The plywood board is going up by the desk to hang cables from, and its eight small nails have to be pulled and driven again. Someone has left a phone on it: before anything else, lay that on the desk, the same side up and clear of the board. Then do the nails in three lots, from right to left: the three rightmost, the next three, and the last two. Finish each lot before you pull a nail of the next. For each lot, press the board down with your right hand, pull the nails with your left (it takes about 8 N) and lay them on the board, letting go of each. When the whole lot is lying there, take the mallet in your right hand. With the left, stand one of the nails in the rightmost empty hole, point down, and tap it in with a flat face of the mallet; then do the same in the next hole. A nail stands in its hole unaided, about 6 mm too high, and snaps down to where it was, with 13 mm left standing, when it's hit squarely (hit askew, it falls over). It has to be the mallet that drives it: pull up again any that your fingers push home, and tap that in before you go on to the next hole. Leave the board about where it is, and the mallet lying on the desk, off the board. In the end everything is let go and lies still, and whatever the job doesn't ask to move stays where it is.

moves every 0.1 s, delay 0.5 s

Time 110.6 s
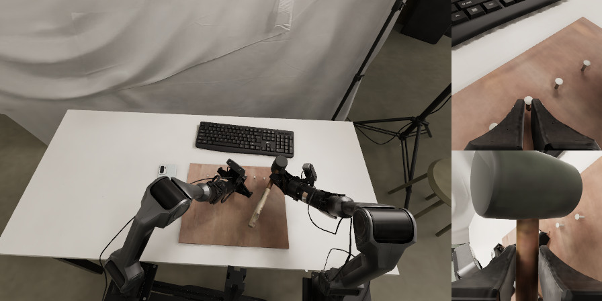C556 R549713361440546566544587480019 L526732374554562557573500432005

L499508500
L498507499
L498507500
L498507500
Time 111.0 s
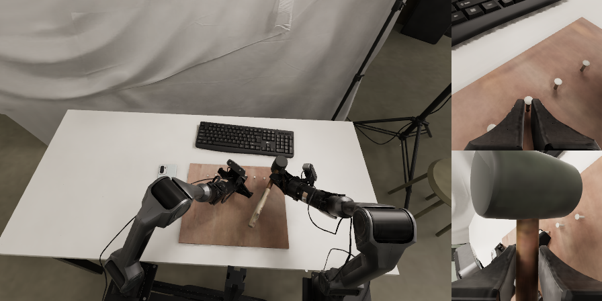C556 R549713361440546566544587480019 L526732374554561558573500432005

L499507499
L500500500
L500500500500500500495
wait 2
L500501500500500500514
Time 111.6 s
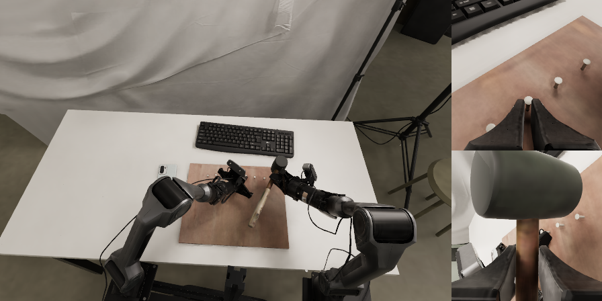C556 R549713361440546566544587480019 L526733375554561558573500432005

L500501500500500500511
L499501500500500500507
hold
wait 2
L499492498
